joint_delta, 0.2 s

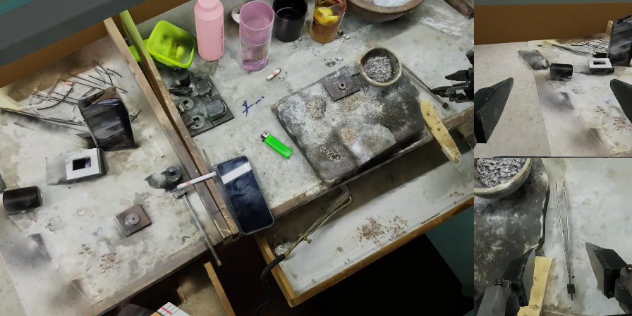R joints -125 7 80 71 61 -27 -39, 463 -656 64, 58 14 -80, 22 -98 -1, 52. L joints 96 -61 -71 -134 -41 33 23, 421 346 211, 94 -23 -27, -23 -97 2, 88. Camera 174 36 1046, 34 -19 -92, -50 -87 0

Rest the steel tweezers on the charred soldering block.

R495492493493509504505499
